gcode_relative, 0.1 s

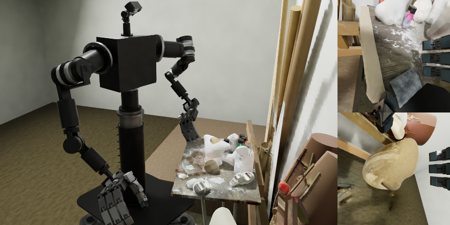R 525 -480 96, 62 16 -77, -17 98 8, 114, tips -112 -40 144, -161 -173 131, -137 -196 130, -110 -215 123. L 166 369 27, 34 29 -90, 85 -50 16, 92, tips -112 49 141, -142 153 136, -117 173 136, -91 192 129. Base. Head 28 52. Camera 1297 -1177 895, -61 71 -34, 76 65 0

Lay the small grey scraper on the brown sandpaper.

T1 G91 G1 X0.3 Y0.2 Z-0.1
T2 G91 G1 X-0.6 Y-1.6 Z-0.6 A-0.3 B0.3 C0.0 S84.4
T2 M100 (thumb) 2.0 0.0 0.1
T2 M100 (index) -1.8 2.1 -0.4
T2 M100 (middle) -2.4 3.0 -0.4
T2 M100 (ring) -2.2 2.8 -0.5
